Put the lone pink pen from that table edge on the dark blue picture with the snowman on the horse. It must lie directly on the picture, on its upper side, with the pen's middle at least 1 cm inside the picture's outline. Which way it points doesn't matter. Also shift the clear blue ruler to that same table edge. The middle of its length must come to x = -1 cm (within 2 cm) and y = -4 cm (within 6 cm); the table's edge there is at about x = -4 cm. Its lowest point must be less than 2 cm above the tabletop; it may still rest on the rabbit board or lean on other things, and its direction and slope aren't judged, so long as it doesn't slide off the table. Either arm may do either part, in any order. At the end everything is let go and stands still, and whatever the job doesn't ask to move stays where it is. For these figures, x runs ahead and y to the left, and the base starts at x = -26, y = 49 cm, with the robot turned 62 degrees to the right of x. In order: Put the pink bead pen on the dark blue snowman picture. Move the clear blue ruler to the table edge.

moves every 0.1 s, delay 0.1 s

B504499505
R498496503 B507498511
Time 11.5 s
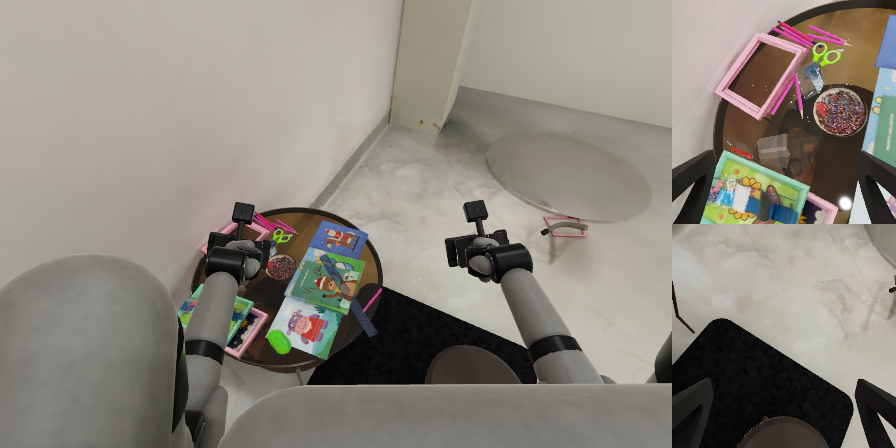C546 R580656384511567573598480504089e572603267 L440657382485566573597523500089e452603266

R498496503 L500502499 B511497516
R499496502 B513496518
R499496502 B513496519
R499497502 B513495519
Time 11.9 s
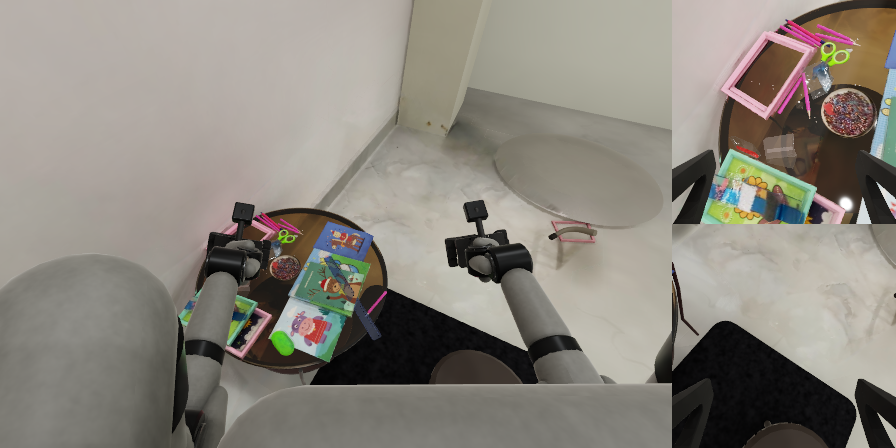C546 R579656384510567573598480504089e572603268 L439657382484566573597523500089e452603266

R499498502 B513495518
R500498501 B513495518
B514495518
B514495518
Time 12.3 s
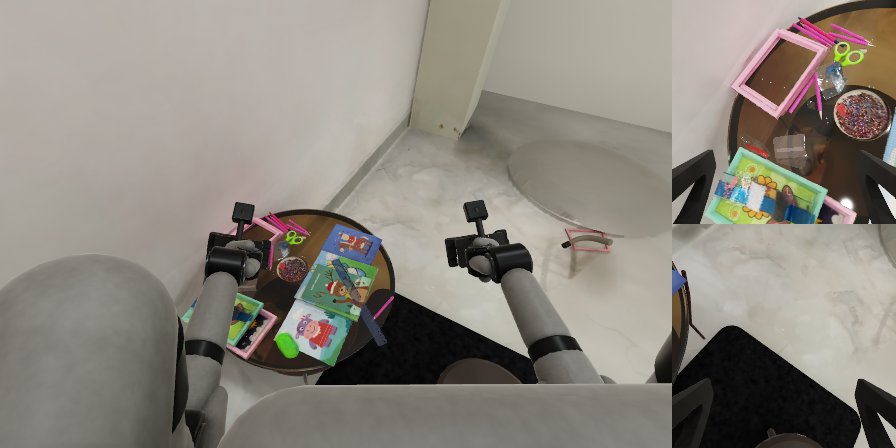C546 R580659385510567573598480505089e573605268 L440659382484566573597523500089e454605266

B514495519
B513495519
B513495518
B513495518
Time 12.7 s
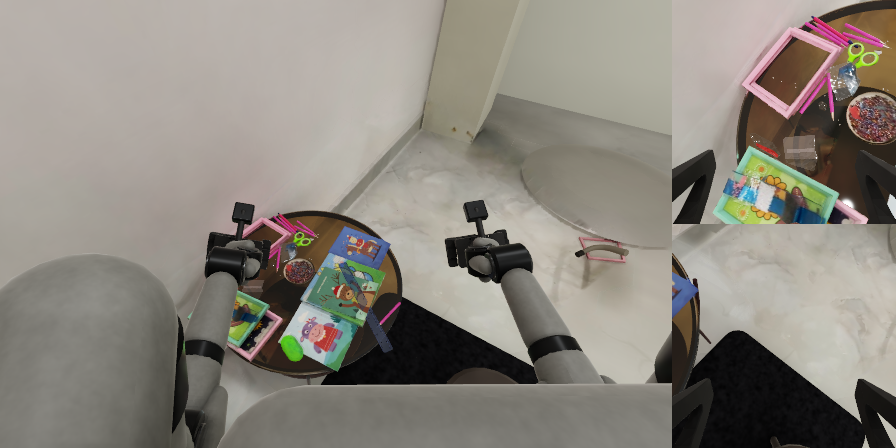C546 R589659387511567573598480504089e581605270 L449659385485566573597523500089e461605269

B513495518
B513495519
B513495519
B513495519
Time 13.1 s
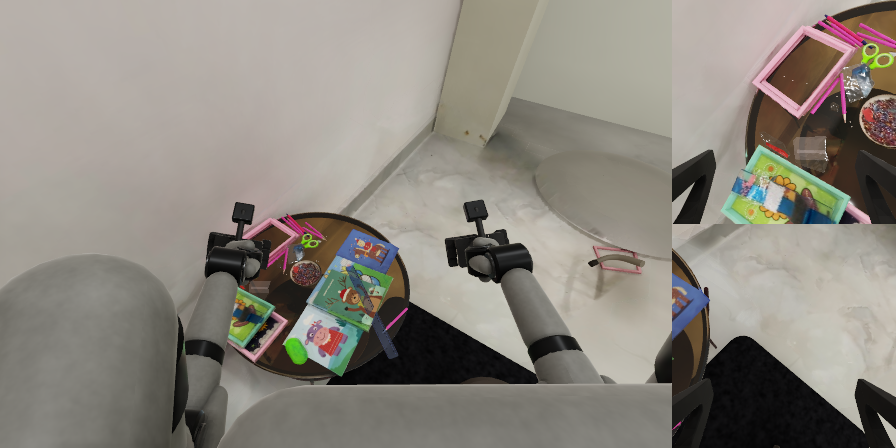C547 R581658381510567573598480504089e574605264 L441659379484566573597523500089e454605263

B513495518
B514495518
B513495518
B514495518
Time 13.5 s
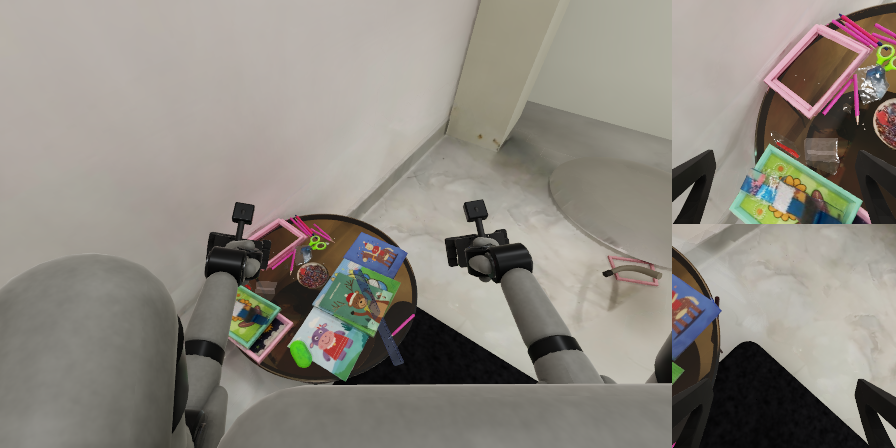C546 R580655385511567573598480504089e573601268 L440656383484566573597523500089e453602266

B513495518
B513495518
B513495518
B513495519
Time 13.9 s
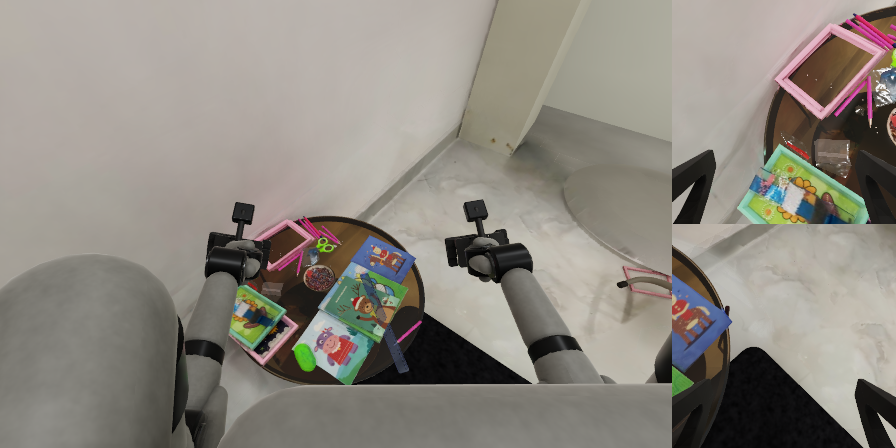C547 R586660382511567573598480504089e578606265 L446661380485566573597523500089e458607264

B513495519
B513495519
B513495518
B513495518
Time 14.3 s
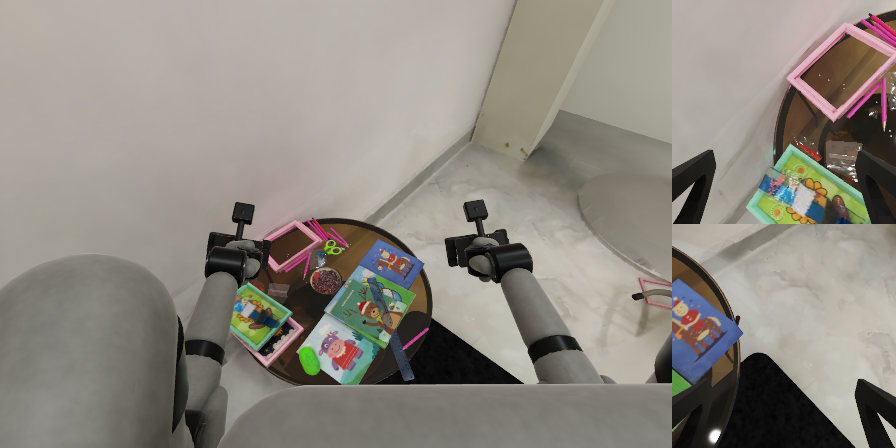C546 R584660386510567573598480504089e577606269 L444660384484566573597523500089e457607268

B513495518
B513495518
B513495519
B513495519
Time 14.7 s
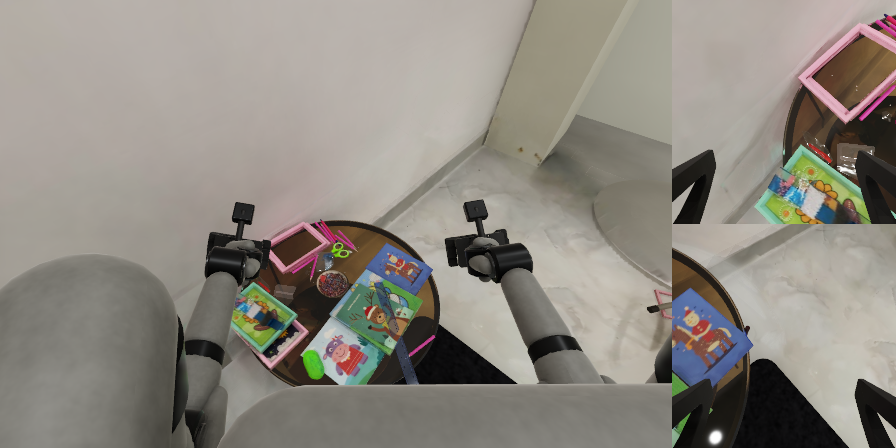C546 R583657386510567573598480505089e576603269 L443657383484566573597523501089e456603266

B513495519
B513495518
B513495518
B514495518
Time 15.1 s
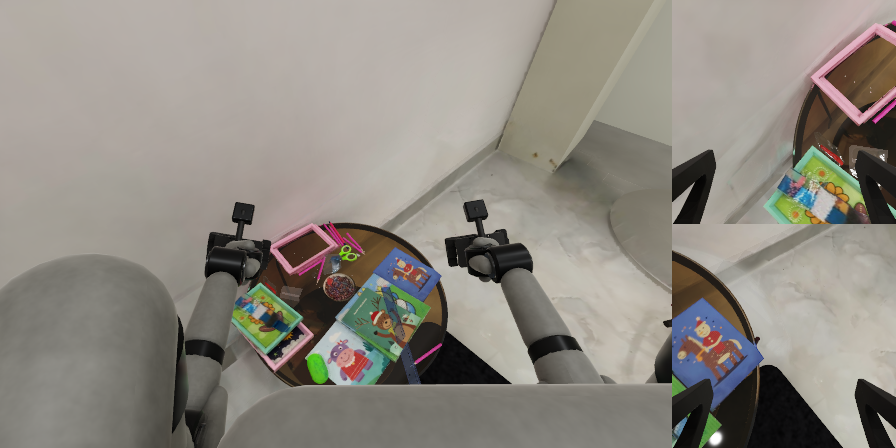C545 R588656387510567573598480504089e581602270 L448657384484566573597523500089e461603268

B514495518
B514495518
B513496518
B513496518
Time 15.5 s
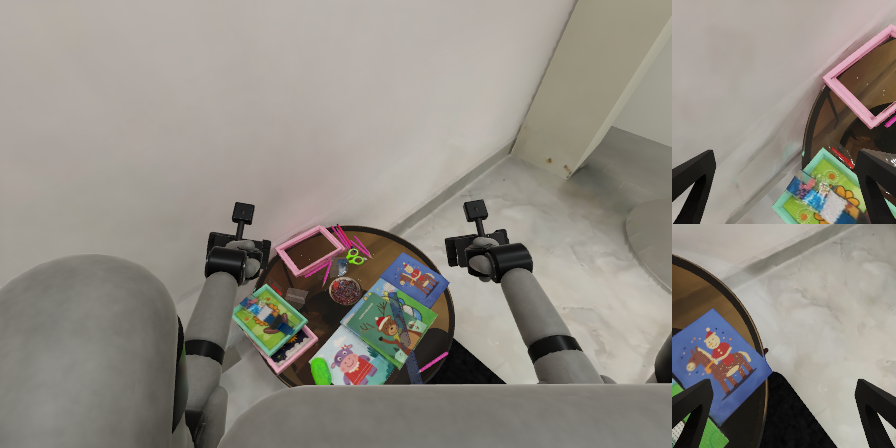C546 R580658389509567574598480506089e574604272 L440658384483566573597523502089e455604268

B513496519
B513496519
B514497519
B514497518
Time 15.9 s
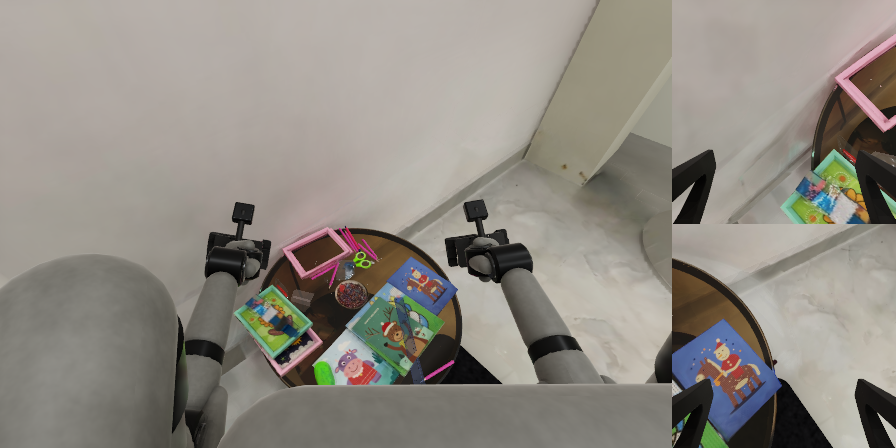C546 R584658387511567573598480504089e577604270 L444658385485566573597523500089e457605268

B514497518
B514497518
B514497518
B514497519
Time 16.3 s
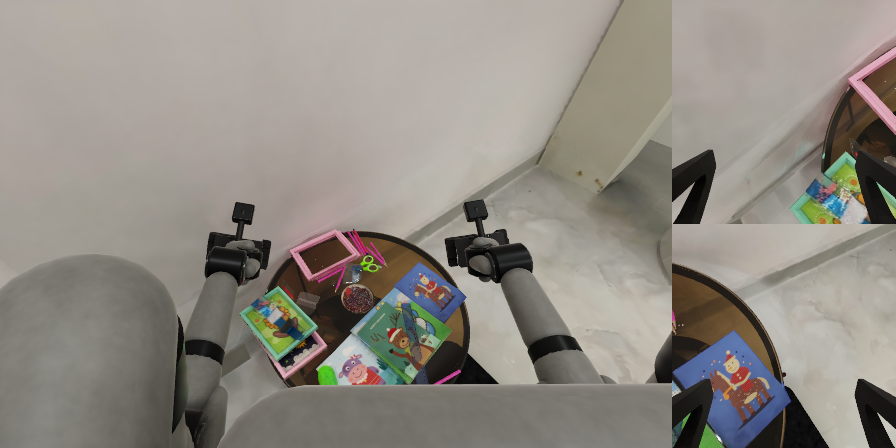C546 R581659384511567573598480504089e573605267 L441659382485566573597523500089e453606265

B514497519
B514497519
B514497518
B514497518
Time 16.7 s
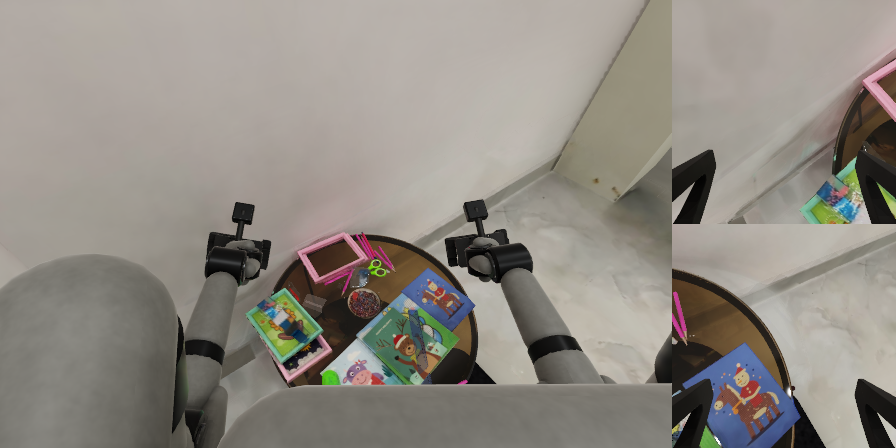C546 R582658386510567573598480505089e575605269 L442659383484566573597523501089e455605266

B514497518
B510498513
B507499507
hold
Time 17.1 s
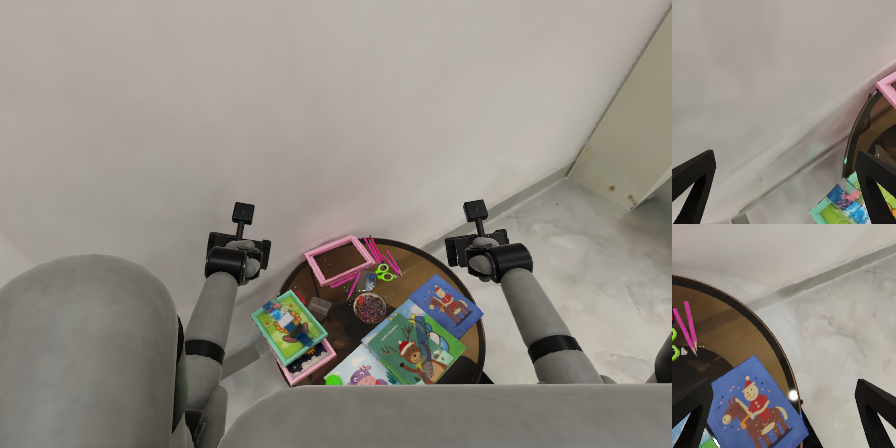C547 R583659383511567573598480503089e575606266 L443660383485566573597523499089e455606266

hold
hold
hold
R500507501e500507501 L500507500e500507500
R500514501e500514501 L500514500e500514500
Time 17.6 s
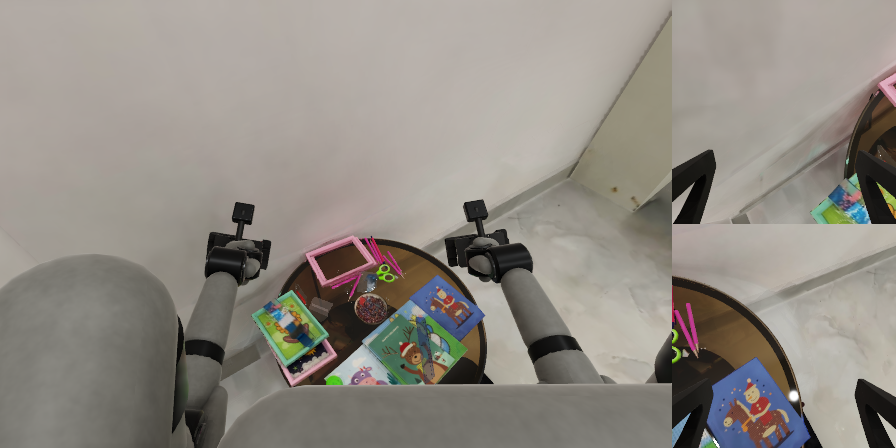C547 R584660383511567573598480503089e575606266 L444660383485566573597523499089e455607266

R500521500e500520500 L500519500e500520500
R500523499e500522500 L500521500e500522500
R500523499e500522500 L500521500e500522500
R500523499e500522500 L500521501e500522500
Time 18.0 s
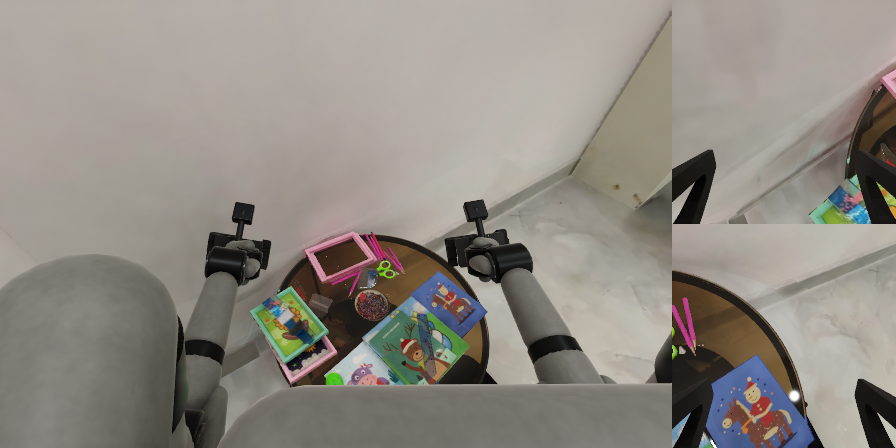C546 R582656386510567573598480504089e575603269 L442657384484566573597523500089e455603268

R500523499e500522500 L501521501e500522500
R500523500e500522500 L501521500e500522500
R500523500e500522500 L500522500e500522500
R500523500e500522500 L500521501e500522500
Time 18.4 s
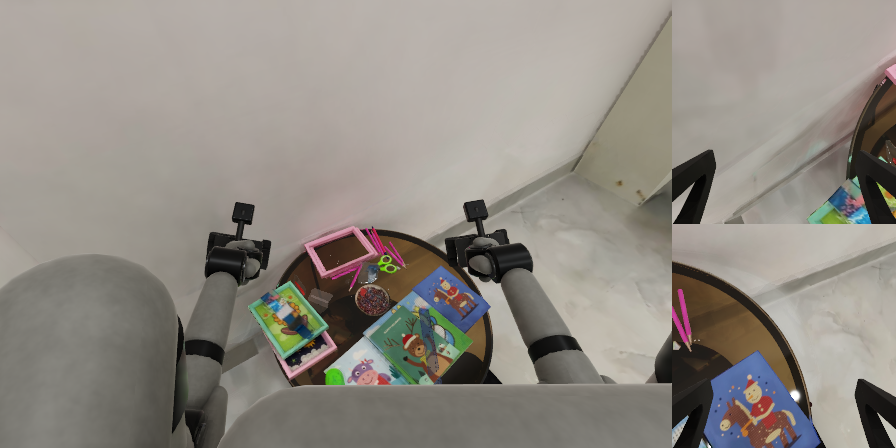C546 R583656390510567573598480505089e576602273 L443657388484566573597523500089e456603271

R500523500e500522500 L500521501e500522500
R500523500e500522500 L500522500e500522500
R499523499e500522500 L500522500e500522500
R499523499e500522500 L500522500e500522500
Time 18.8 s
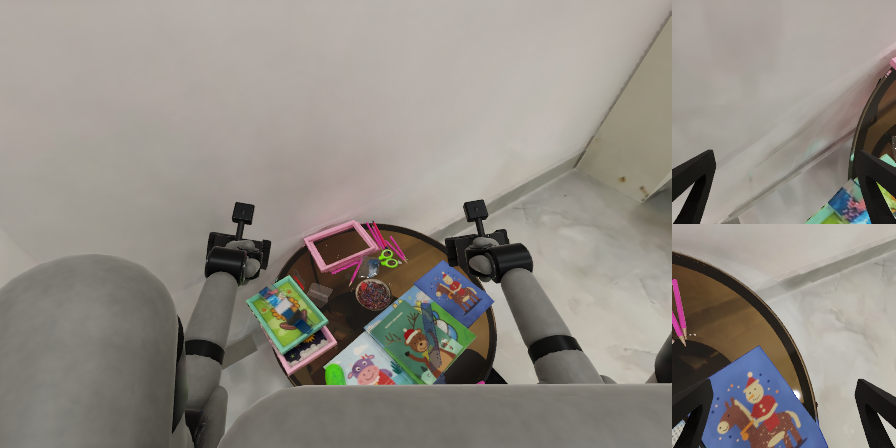C546 R586657389510567573598480505089e579604272 L446658386484566573597523500089e459604270

R499523500e500522500 L500522500e500522500
R500523500e500522500 L500522500e500522500
R499517499e499517500 L500516500e500516500
R499511500e499510500 L500510500e500510500
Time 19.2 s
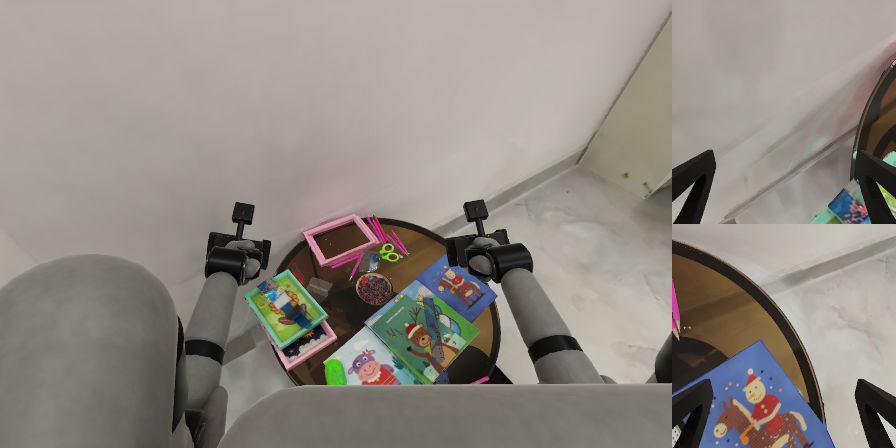C546 R583658379511567573598480504089e575604262 L443659377485566573597523499089e455605261

R499506500e500506500 L500505500e500506500
R499504501e500505500 L500503501e500505500
R500505500e501506500 L500503501e499506500
R499506499e501507499 L500503501e499507499
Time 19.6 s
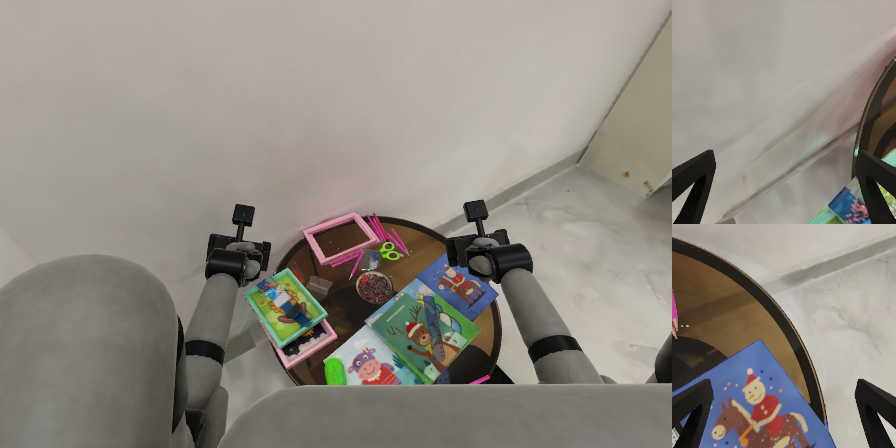C546 R583657385512567573598480503089e574603268 L442658384485567573597523499089e454603268

R500506499e500507500 L500503501e499507499
R499505500e500505500 L501502501e500505500
R499504500e500505500 L501502501e499505500
R499504500e500506500 L500503500e499506499
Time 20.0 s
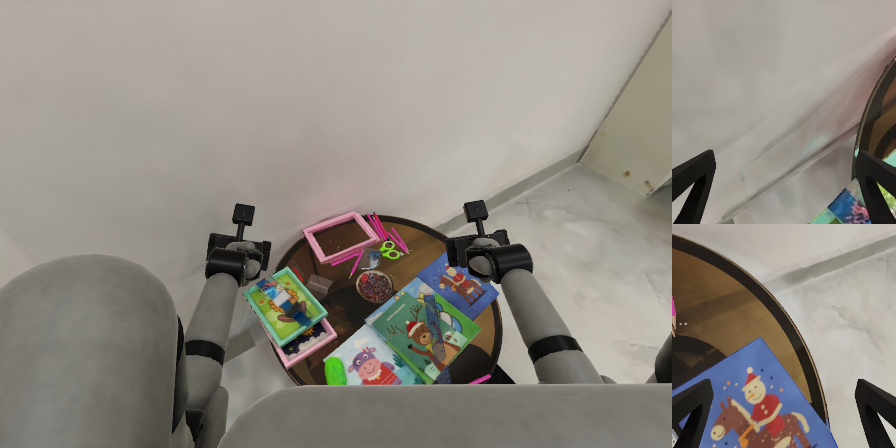C546 R583657385512567573598480503089e574603268 L442658384485567573597523499089e454603268

R499504500e501507500 L500503500e499507499
R499506500e500506500 L501502501e499507499
R499505500e500505500 L501502501e500505500
R499505500e500505500 L500503501e499505500
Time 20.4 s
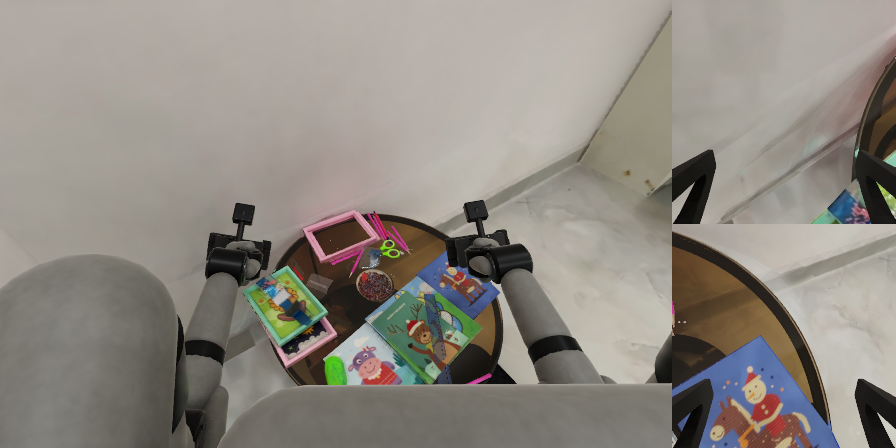C546 R586656388510567574598480505089e579603271 L445657384484566573597523501089e459603268

R499504500e500506500 L500503500e499506500
R500505500e500506500 L500504500e499506500
R499504499e500504500 Le500504500
R499503499e500503500 Le499503500
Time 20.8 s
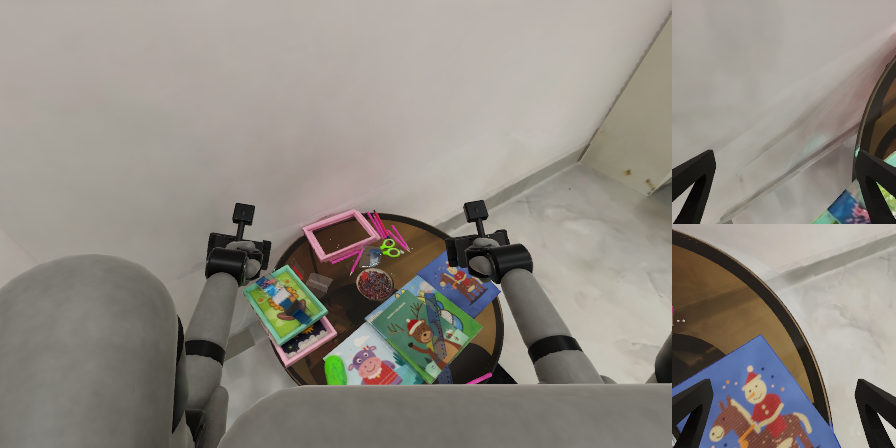C546 R586656388510567574598480505089e580602270 L445657384484566573597523501089e459603268

R499502500e500503500 Le499502500
R499502500e500502500 Le499502500
Re500502500 Le500503500
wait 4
R498502488498491499460
R496503477495483497460
R498507461492474494465
R497512452490469494486
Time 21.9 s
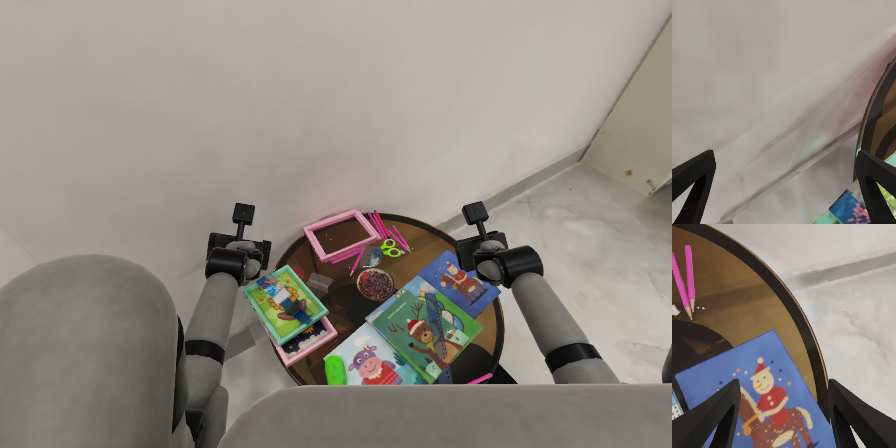C546 R584655383499569572595478522048e587601266 L445657384484566573597523501089e459603268

R497513447490466493500
R497513448491465493500
R494514447490465493500
R495516447490465493500
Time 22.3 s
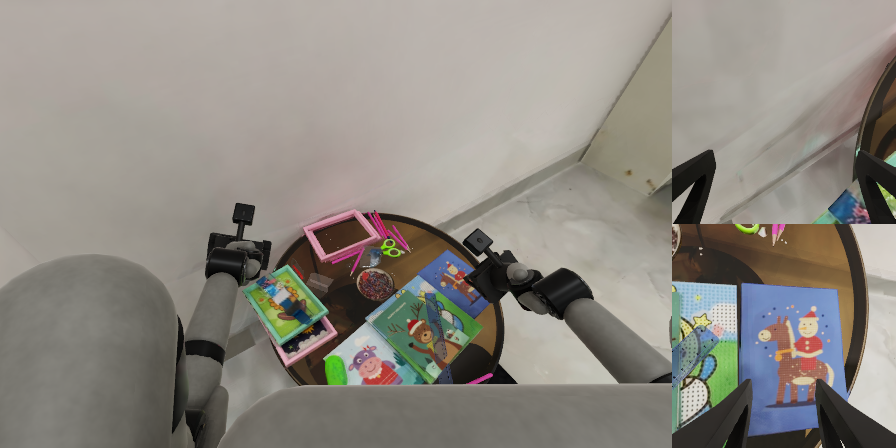C546 R582659364474578557573477565039e606591256 L445657384484566573597523501089e459603268

R495517448491464493500
R497518448490465493500
R496520447490465493500
R497521448491465493500
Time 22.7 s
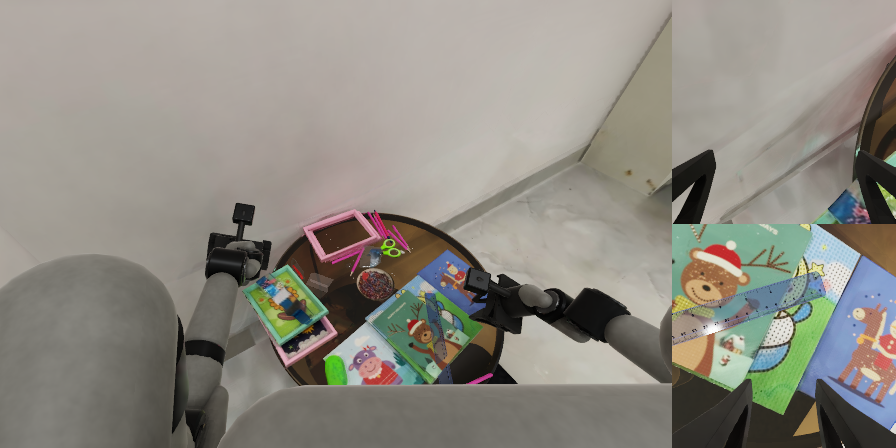C546 R578665344459586529530483594039e617579253 L445657384484566573597523501089e459603268

R499523450490466493500
R500521454491467493500
R498517463493472495500
R498516469494478496500
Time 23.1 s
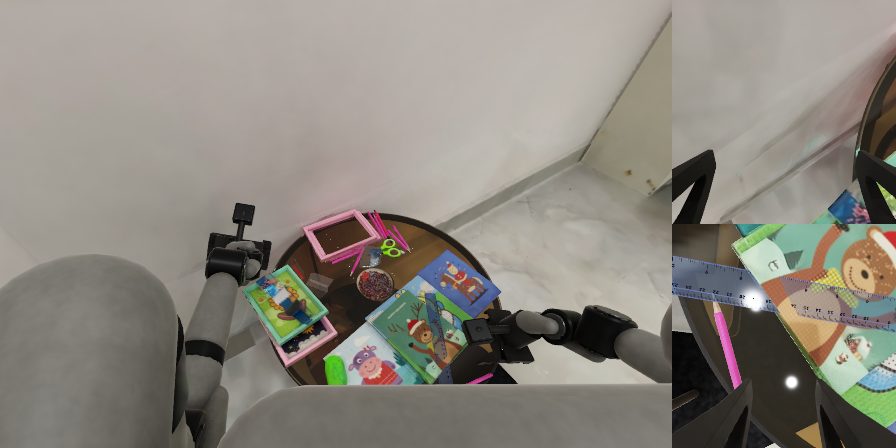C546 R576673324461592497482495598039e619575255 L445657384484566573597523501089e459603268

R500512480496485497500
R497507488498490499500
R498503496499496499500
R500502499
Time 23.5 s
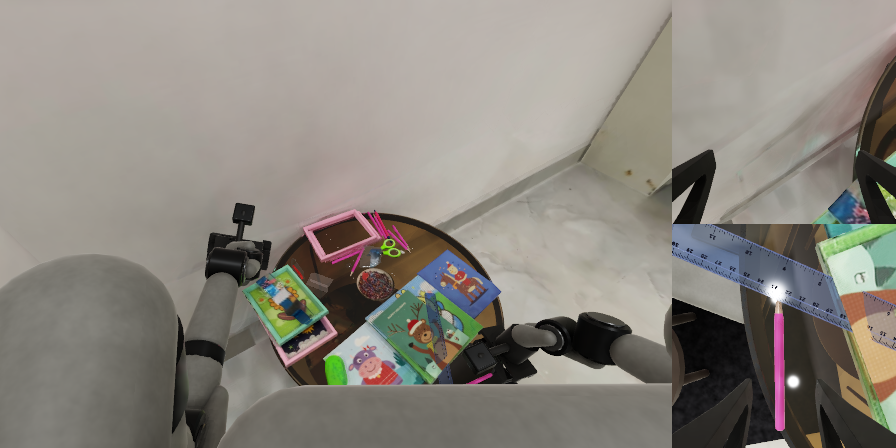C546 R576677316466593486463501593039e618576255 L445657384484566573597523501089e459603268

hold
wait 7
R500504499500500500491
R500507498501500500491
R499507498501500501494
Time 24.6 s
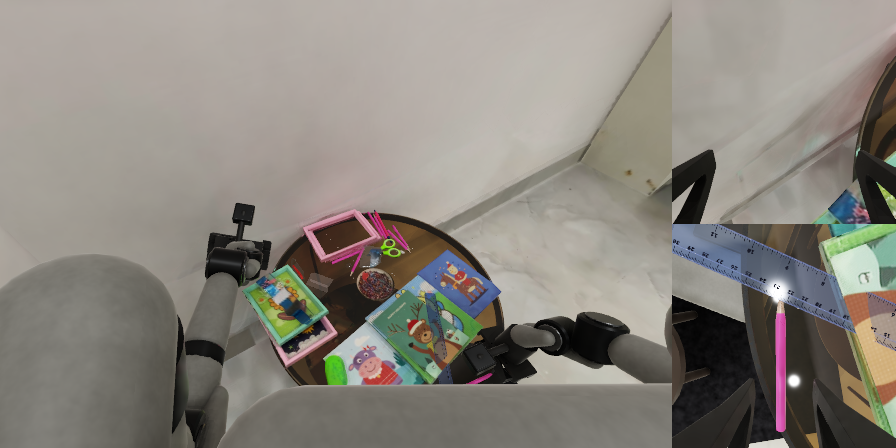C546 R577678316467593485463501593033e618576256 L445657384484566573597523501089e459603268

R498507499
R498507500
R497506500
R497506500
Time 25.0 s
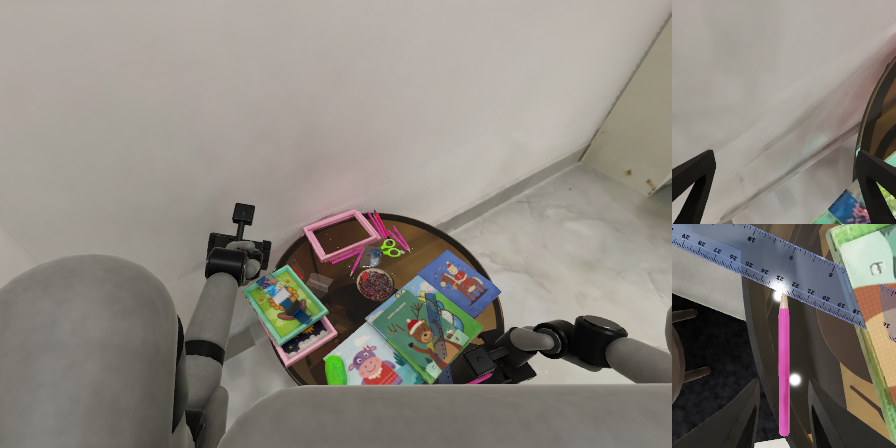C546 R577680315467593485463502593030e617578256 L445657384484566573597523501089e459603268

R497507500
R498508500
R497507500
R497506501
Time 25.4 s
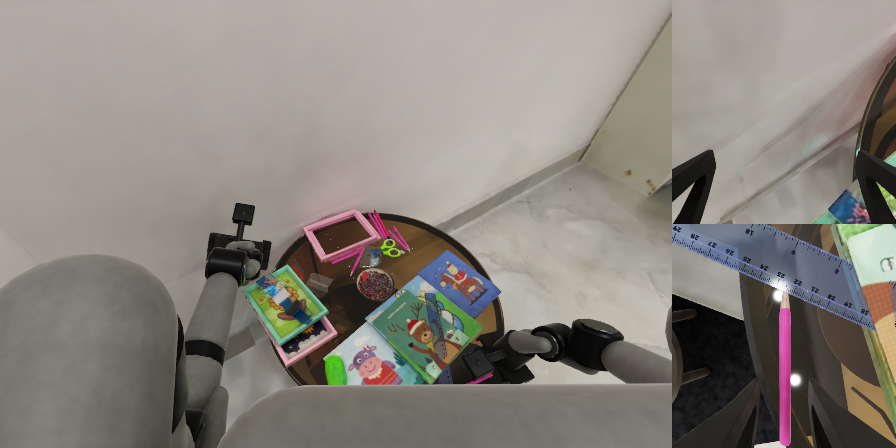C546 R577683315467593485463502593030e615579256 L445657384484566573597523501089e459603268

R497504501
R497504501
R497503501
R498504501
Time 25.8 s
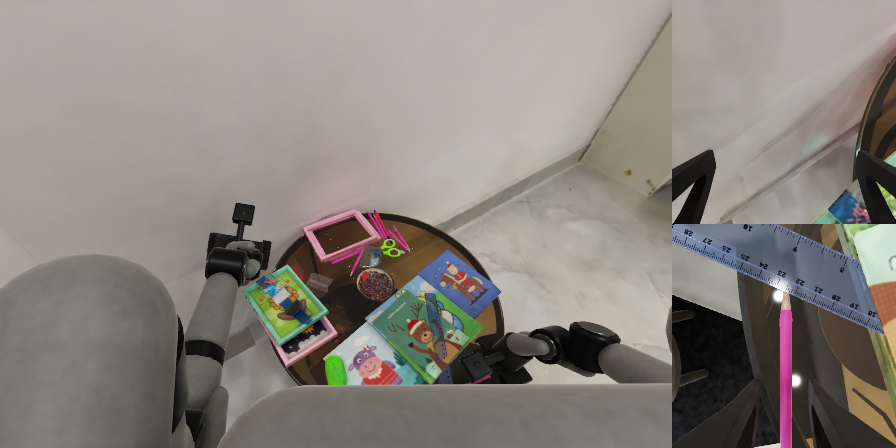C546 R577684315467593485463502593030e614581256 L445657384484566573597523501089e459603268

R498504501
R498504501
R500500500500500500500
R500500500
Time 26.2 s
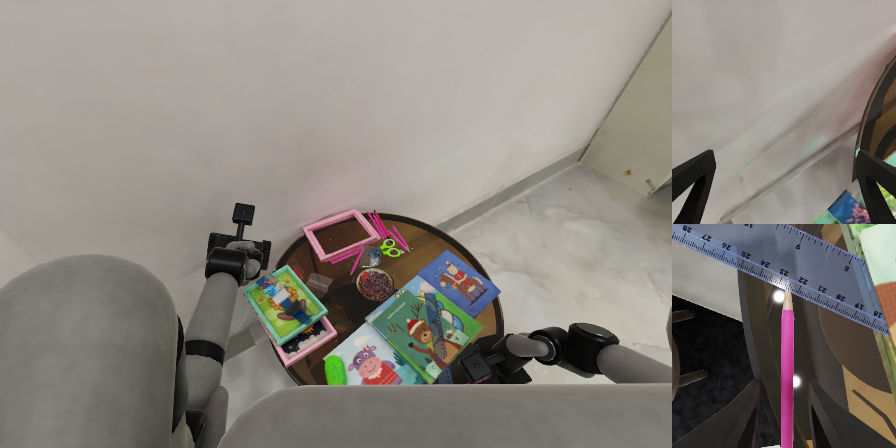C546 R577685315466593485462501593030e614581256 L445657384484566573597523501089e459603268

hold
R500500499
hold
R500501499500500500470
R500501499500500500470
R499501498500500500484
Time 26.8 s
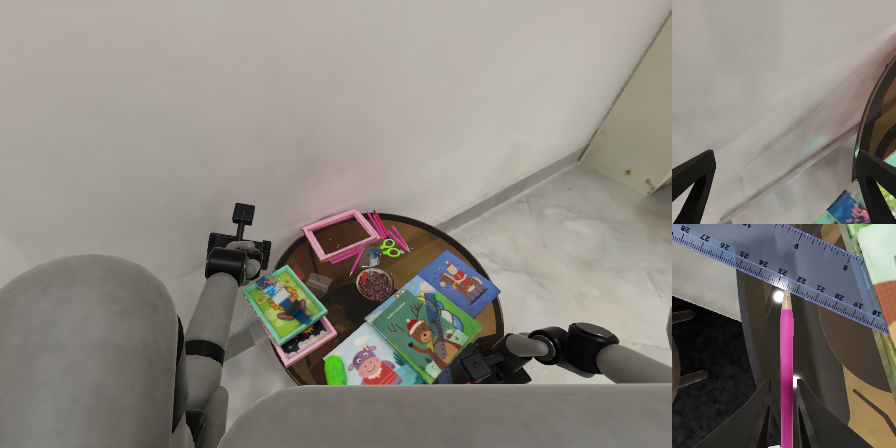C546 R577685315466593485463502593011e614581256 L445657384484566573597523501089e459603268

R500501499500500500495
R501500500500500500495
R500501500500500500495
R509499508
R518497516
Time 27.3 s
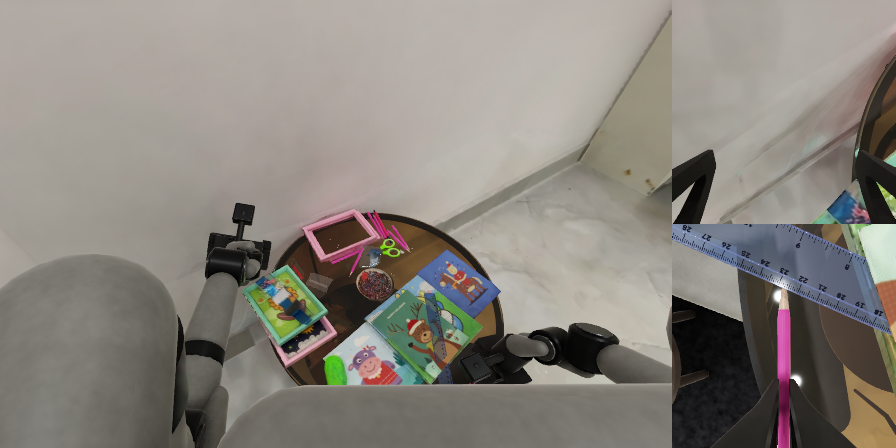C546 R577685314466593485463502593006e614581256 L445657384484566573597523501089e459603268

R522493519
R521489521
R511491515
R508482510
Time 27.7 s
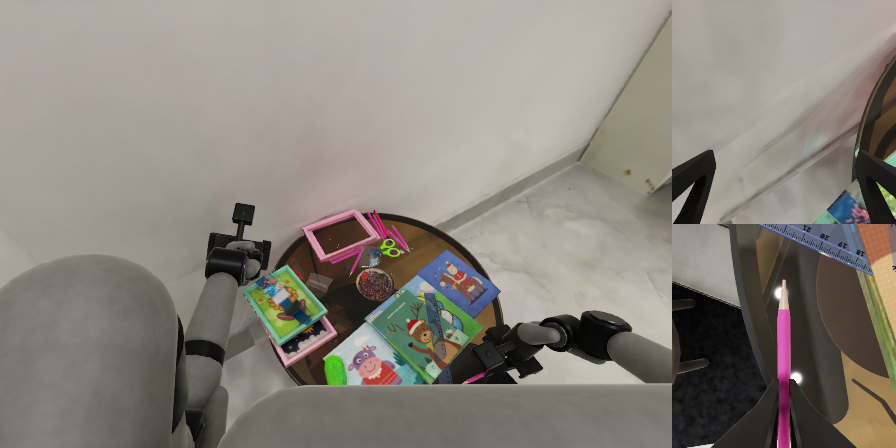C546 R584683320467593484462502593006e614580259 L445657384484566573597523501089e459603268

R510470509
R510476508
R507490508
R502499503
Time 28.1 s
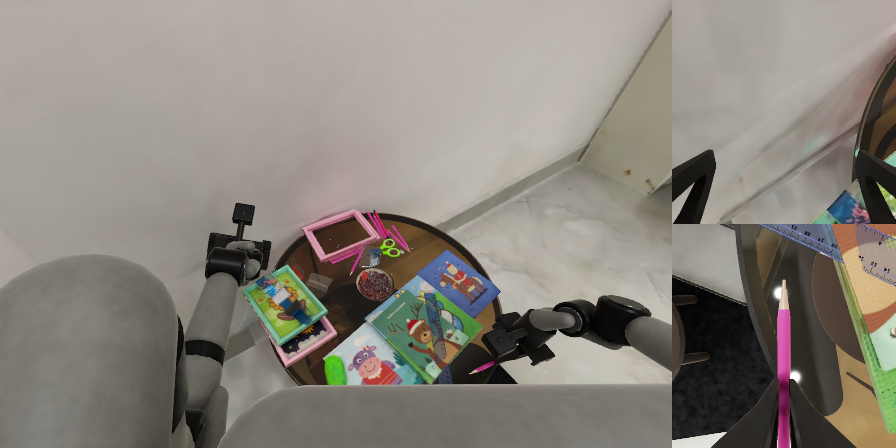C546 R587675323467593485462502592006e617575260 L445657384484566573597523501089e459603268

hold
hold
R498500501
R498501501
hold
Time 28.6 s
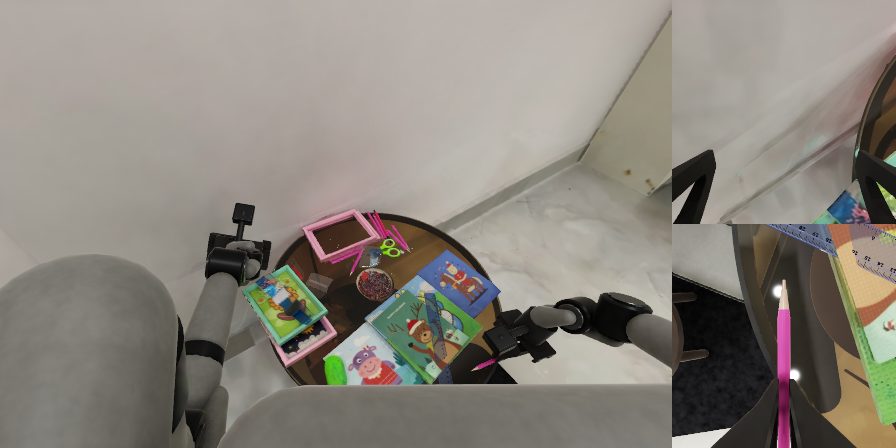C546 R587674323467593485462502592006e617575260 L445657384484566573597523501089e459603268

hold
R500501510500508500494
R501501520500516500494
R500500527501520501494
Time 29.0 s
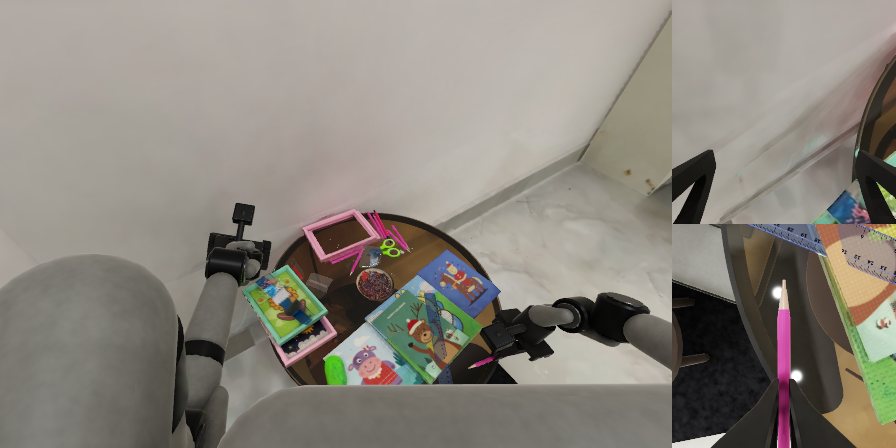C546 R587675325466593486469502595006e617576260 L445657384484566573597523501089e459603268

R501500528501520501494
R501501528501520500494
R501501529502521500494
R501499532502521500494
